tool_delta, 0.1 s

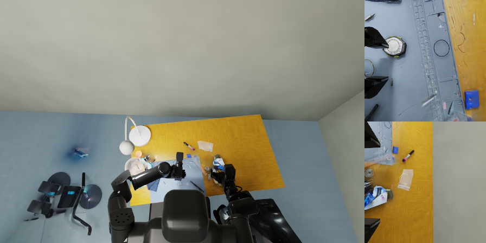R 257 1154 272, -9 62 78, 99 1 11, 107. L -3 1350 250, -1 100 1, 100 1 -7, 49. Camera 1391, 2 89 45, 100 -2 0

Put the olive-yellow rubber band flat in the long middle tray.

L459512505499499489501
